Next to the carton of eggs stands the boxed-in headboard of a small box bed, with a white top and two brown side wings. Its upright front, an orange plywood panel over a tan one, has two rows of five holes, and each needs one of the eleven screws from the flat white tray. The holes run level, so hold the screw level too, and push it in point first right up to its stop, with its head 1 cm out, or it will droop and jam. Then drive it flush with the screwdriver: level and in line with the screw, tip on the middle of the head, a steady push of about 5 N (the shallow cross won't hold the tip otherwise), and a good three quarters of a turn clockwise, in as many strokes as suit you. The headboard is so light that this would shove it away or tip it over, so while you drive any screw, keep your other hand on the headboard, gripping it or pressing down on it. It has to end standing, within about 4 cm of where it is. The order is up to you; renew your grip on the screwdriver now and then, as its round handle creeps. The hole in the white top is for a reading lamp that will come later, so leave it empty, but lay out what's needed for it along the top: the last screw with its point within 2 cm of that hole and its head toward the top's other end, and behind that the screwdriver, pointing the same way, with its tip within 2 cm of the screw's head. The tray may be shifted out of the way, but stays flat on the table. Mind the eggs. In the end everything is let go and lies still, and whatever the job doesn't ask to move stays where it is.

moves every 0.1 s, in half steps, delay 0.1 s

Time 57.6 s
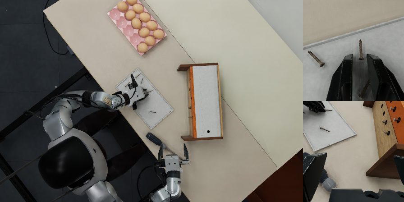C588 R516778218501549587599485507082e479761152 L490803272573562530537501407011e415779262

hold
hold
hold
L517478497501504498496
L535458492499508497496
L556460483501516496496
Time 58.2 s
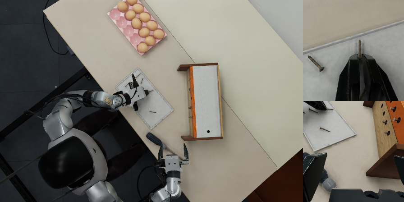C588 R516778218501549587599485507082e479761152 L493800271574560529536501407005e417779262

L565474480499520497496
L571484479499520497496
L547494484498514499496
L549492485499514497496
L557486484501516496496
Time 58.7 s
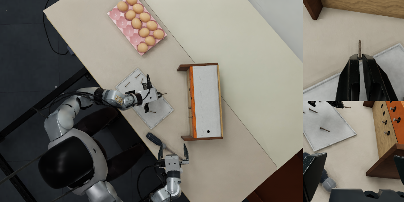C588 R516778218501549587599485507082e479761152 L506794268579558519524500403005e429775265

L565480484502516494496
L552488485501514496496
L542490488499512497496
L537490492499510497496
L533488491499508497496
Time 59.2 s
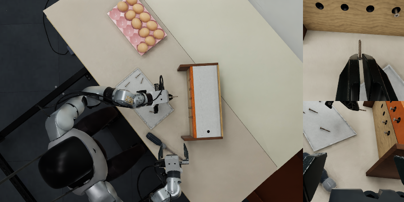C588 R516778218501549587599485507082e479761152 L517791266582555511513501401005e437771266

L527490492501506496496
L522490493501506496496
L522488493501506496496
L522486493499506497496
L521488495
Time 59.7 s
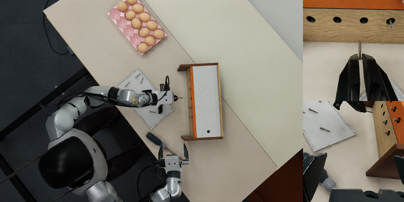C588 R516778218501549587599485507082e479761152 L522791265583555508509501400005e441768266

L519488494499504497496
L513488495
L511490495
L507490497
L507490497
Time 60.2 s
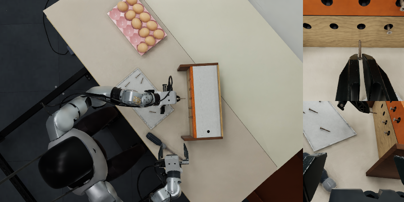C588 R516778218501549587599485507082e479761152 L524790264584555506507501400005e443767265

L506488495
L506488495
L504490498
L503494499
L503496499
